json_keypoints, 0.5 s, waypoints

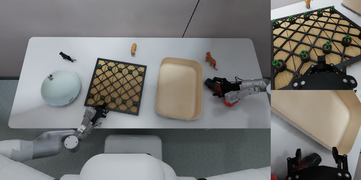R 413 -430 128, 22 58 -78, 77 38 50, 71. L 342 150 45, 82 -48 -31, -50 -86 0, 0. Camera 138 -9 909, 32 -1 -95, 0 -100 1
{"right": {"points": [386.3, -499.6, 222.1, 377.8, -447.2, 105.4, 448.1, -412.5, 151.0]}, "left": {"points": [243.4, 207.5, 82.2, 337.0, 141.5, 44.9, 347.0, 158.8, 45.0]}}

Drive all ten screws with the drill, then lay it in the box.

{"right": {"points": [353.2, -628.9, 212.4, 355.6, -640.3, 84.6, 420.4, -583.6, 113.0]}, "left": {"points": [243.5, 207.8, 82.1, 336.9, 141.7, 44.7, 347.0, 159.0, 44.8]}}
